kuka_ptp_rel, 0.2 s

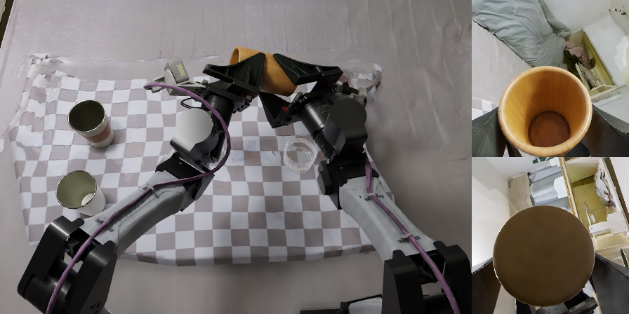R joints 9 86 48 37 -15 111, 444 -102 232, 91 41 -2, -17 33 -93, 86. L joints -36 102 65 47 -18 -63, 456 -58 251, 94 -30 17, -27 -34 90, 71. Camera 7 -23 855, 40 0 -92, -5 -100 -2

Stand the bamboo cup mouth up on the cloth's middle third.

R: PTP_REL {A1 0.72, A2 -6.18, A3 -3.96, A4 -2.09, A5 0.64, A6 0.01}
R: GRIP(87.0)
L: GRIP(30.1)
